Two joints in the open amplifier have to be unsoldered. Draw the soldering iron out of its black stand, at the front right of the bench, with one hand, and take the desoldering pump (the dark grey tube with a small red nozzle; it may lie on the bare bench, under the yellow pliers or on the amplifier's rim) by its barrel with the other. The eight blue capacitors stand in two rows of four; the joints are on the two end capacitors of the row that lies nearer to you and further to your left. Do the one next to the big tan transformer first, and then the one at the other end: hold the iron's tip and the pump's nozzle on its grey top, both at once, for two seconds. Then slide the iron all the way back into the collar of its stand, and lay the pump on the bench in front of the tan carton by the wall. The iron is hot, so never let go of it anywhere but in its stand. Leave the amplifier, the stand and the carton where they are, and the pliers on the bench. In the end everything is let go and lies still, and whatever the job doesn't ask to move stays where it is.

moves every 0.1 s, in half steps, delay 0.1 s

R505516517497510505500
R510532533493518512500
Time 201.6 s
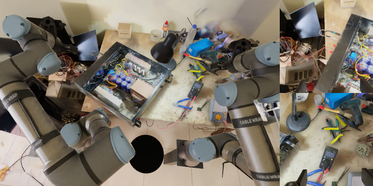C562 R612656368504589546600499493088 L412649388505587550599501488087

R520562565488536522492
R529588591483550532492
R537614616476566539486
R545630635473578543486
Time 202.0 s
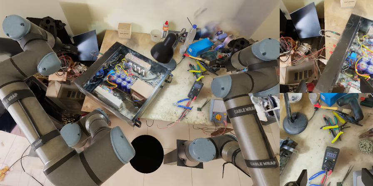C562 R614664376502592540597508477082 L412649388505587550599501488087

R548642646470586545486
R550650654467590543488
R552654658465594542487
R552654660463594538488
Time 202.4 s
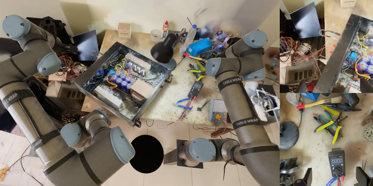C562 R620681393497596528580519443069 L412649388505587550599501488087

R554656659462596534487
R554656659460596533488
R554656659458598527487
R552658658457598525488
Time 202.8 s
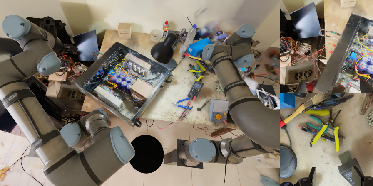C562 R626699413491599514548517414057 L412649388505587550599501488087

R546654641458590521489
R540652626461582516491
R527634590470564511495
R516618560477548507500
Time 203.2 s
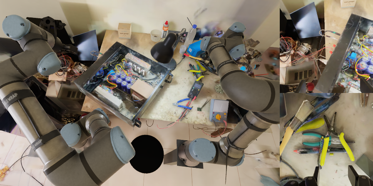C562 R631719430485599501509502400047 L412649388505587550599501488087

R508584535485530505500
R503554518492518502500
R503528510496508501500
R502514506
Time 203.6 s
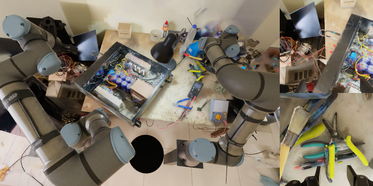C562 R632727433484599497500497400046 L412649388505587550599501488087

R501506504
R501504504
R501502502
hold
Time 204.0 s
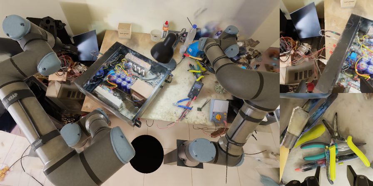C562 R632728434484599497499497400046 L412649388505587550599501488087

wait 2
R499522502498502501500
R499542502
R495576504496500501500
R490602501494500502500
R487608498
R484604496
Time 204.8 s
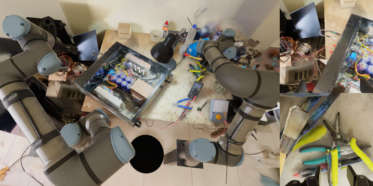C562 R632737434483599496499496400046 L412649388505587550599501488087

R484588496
R486574496
R490554495500500500460
R493538496500500500460
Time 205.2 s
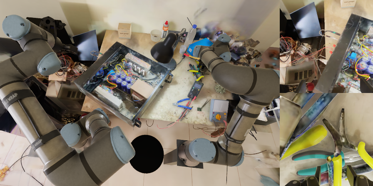C562 R630747434483598495499495400046 L412649388505587550599501488087

R495520497500500500460
R497510497
R498504499500500500467
R499500496498500501473
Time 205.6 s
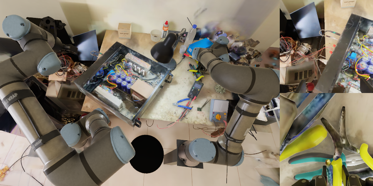C562 R630749434483598495499495400027 L412649388505587550599501488087

R497484497498500501473
R497470497498500501473
R497446497
R498424501
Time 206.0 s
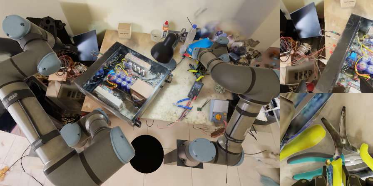C562 R630748433483598494499494400027 L412649388505587550599501488087

R499420502
R499424502
R499442502
R498460501
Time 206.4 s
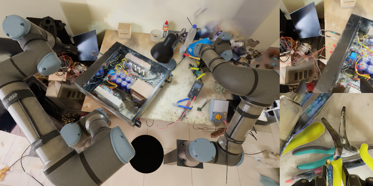C562 R630739433483598494498494400027 L412649388505587550599501488087

R498476501
R498484501
R498490501
R499492502
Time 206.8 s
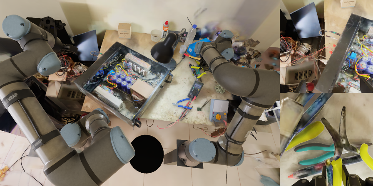C562 R630737433483598494498494400027 L412649388505587550599501488087

R499494502
R499494502
R498494501
R498494501
R498494501
R498496501
R500496500
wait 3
R496474495503490497490
R493452490507480494490
R477420473510462491490
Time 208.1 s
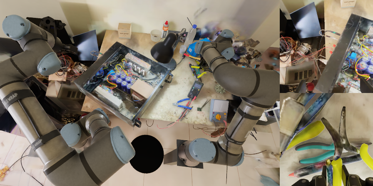C562 R629735433483598495500495400027 L412649388505587550599501488087

R463396459514448490490
R429404436517442493490
R399420420518442497490
R364452401519448501490
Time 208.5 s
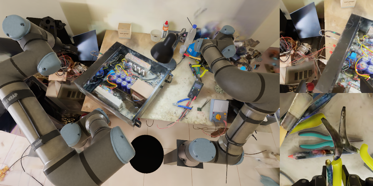C562 R623723428488599498521501402027 L412649388505587550599501488087

R339478389519454507490
R323498382519458509490
R313508379518460511490
R328526387517464507490
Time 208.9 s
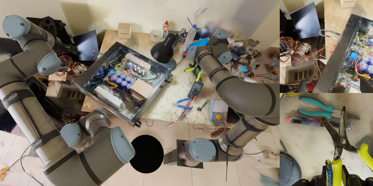C562 R604720415485599503539509409027 L412649388505587550599501488087

R348540395514468504490
R389574416506474492490
R425604433501480483490
R460628451494486475490
